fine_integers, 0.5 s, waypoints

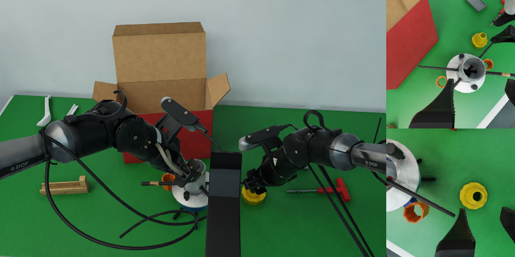R 301 -126 94, 33 19 -93, 50 -87 0, 51. L 263 54 197, 39 -40 -83, -72 -69 0, 75. Camera -196 11 752, 71 3 -70, 5 -100 0
30135,-12587,9448,-28895,-7782,-5633,5143,26261,5416,19742,25812,-11006,7876,7457

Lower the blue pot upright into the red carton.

30529,-12541,9455,-28827,-7739,-5785,5201,28593,2915,14825,25674,-11190,7958,7514
